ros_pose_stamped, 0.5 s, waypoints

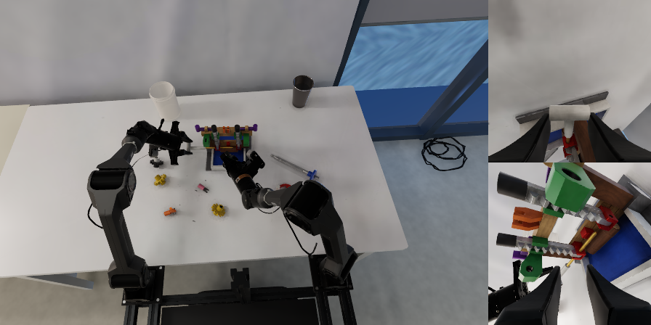R 391 9 106, 87 34 -34, -16 -46 -87, 27. L 470 168 67, 24 -52 -82, 95 -4 30, 41. Camera -124 -39 979, 49 0 -87, -5 -100 -3
right_pose: {position: {x: 0.3908, y: 0.0094, z: 0.1057}, orientation: {x: -0.752, y: 0.325, z: -0.407, w: 0.404}}
right_gripper: {position: 0.0270}
left_pose: {position: {x: 0.4701, y: 0.1680, z: 0.0672}, orientation: {x: 0.717, y: 0.630, z: -0.085, w: 0.286}}
left_gripper: {position: 0.0412}

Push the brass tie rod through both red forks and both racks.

right_pose: {position: {x: 0.3908, y: 0.0093, z: 0.1058}, orientation: {x: -0.752, y: 0.323, z: -0.407, w: 0.405}}
left_pose: {position: {x: 0.4696, y: 0.1580, z: 0.0672}, orientation: {x: 0.718, y: 0.627, z: -0.087, w: 0.289}}
left_gripper: {position: 0.0000}
